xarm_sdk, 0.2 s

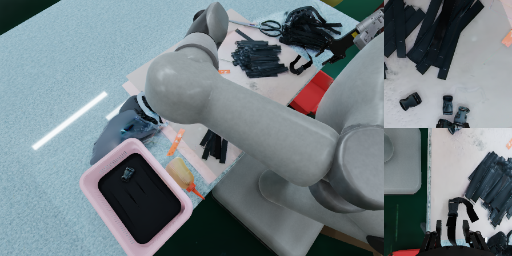R 185 -341 98, 31 49 -81, 93 2 37, 36. L 450 60 82, -1 0 -100, 51 86 -1, 39. Camera 126 444 795, 28 -28 -92, -71 -70 0
right.set_servo_cartesian([184.6, -341.3, 98.4, 155.5, -26.9, 103.0])
right.set_gripper_position(435)
left.set_servo_cartesian([450.0, 60.0, 81.9, -179.7, -0.3, 149.4])
left.set_gripper_position(473)

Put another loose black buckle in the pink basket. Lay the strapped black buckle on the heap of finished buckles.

right.set_servo_cartesian([184.5, -341.3, 98.3, 155.5, -27.0, 103.0])
right.set_gripper_position(431)
left.set_servo_cartesian([450.8, 52.5, 72.5, -179.7, -0.4, 146.3])
left.set_gripper_position(486)
